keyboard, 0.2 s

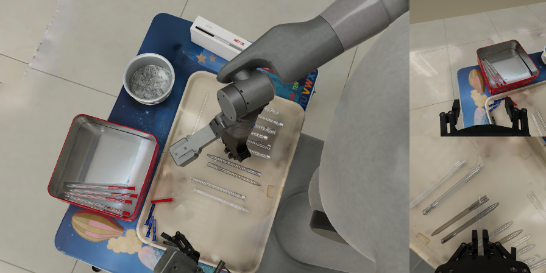R 56 1065 257, -6 99 -15, -53 9 84, 7. L -79 874 26, -72 55 42, 52 2 85, 70. Camera 1107, 0 96 26, 100 0 0

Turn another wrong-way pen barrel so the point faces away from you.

R> a3 r1 w3 e19 l2 x7
